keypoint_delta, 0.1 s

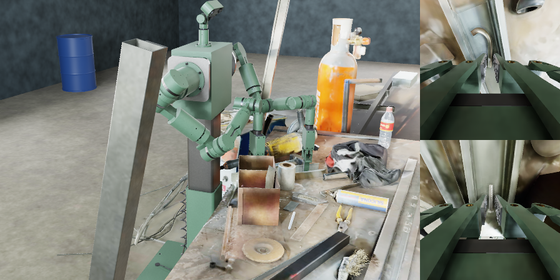R 211 870 1883, 0 100 0, 27 0 -96, 15. L 456 865 1949, 0 100 1, -1 1 -100, 13. Base. Camera 892, 0 34 94, 100 0 0

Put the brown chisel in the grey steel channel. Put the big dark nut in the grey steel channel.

R500500500498500507502500493 L500500500500500490500500509
